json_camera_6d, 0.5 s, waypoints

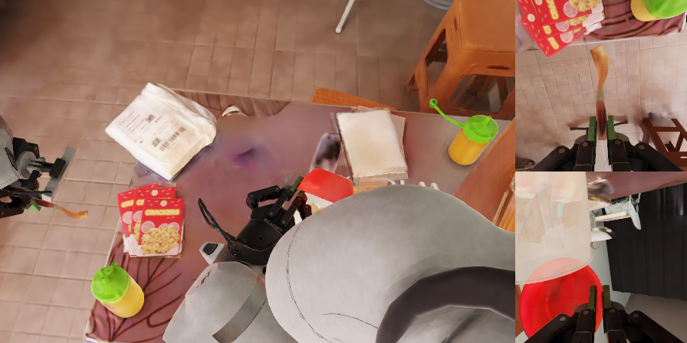R 76 28 784, 53 -66 53, -83 -52 18, 5. L -377 48 740, -1 50 87, -18 85 -49, 9. Camera 849, 0 -50 -87
{"right": {"position": [0.076, 0.028, 0.784], "rotation": [-0.157, 0.541, 0.826, -0.833, -0.522, 0.184], "gripper": 0.005}, "left": {"position": [-0.377, 0.048, 0.740], "rotation": [0.983, 0.164, -0.084, -0.184, 0.853, -0.489], "gripper": 0.009}}

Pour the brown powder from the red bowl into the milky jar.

{"right": {"position": [0.076, 0.012, 0.763], "rotation": [-0.244, 0.702, 0.669, -0.826, -0.512, 0.237], "gripper": 0.000}, "left": {"position": [-0.377, 0.048, 0.740], "rotation": [0.983, 0.161, -0.090, -0.185, 0.853, -0.487], "gripper": 0.000}}
